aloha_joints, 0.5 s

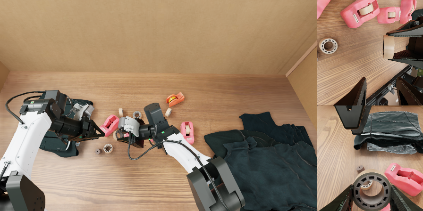R joints 29 110 69 0 -51 -34, 352 88 148, 5 90 -43, 100 -6 -1, 42. L joints 4 106 90 -79 43 7, 335 163 188, 1 -69 -72, -1 -72 69, 37. Camera 68 -48 889, 49 -1 -87, 0 -100 2
[0.070, 1.845, 1.575, -1.384, 0.756, 0.125, 0.40, 0.511, 1.920, 1.202, -0.008, -0.889, -0.595, 0.45]

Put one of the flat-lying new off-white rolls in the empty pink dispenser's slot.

[0.043, 1.842, 1.538, -1.338, 0.773, 0.070, 0.40, 0.535, 1.931, 1.167, 0.034, -0.927, -0.614, 0.39]
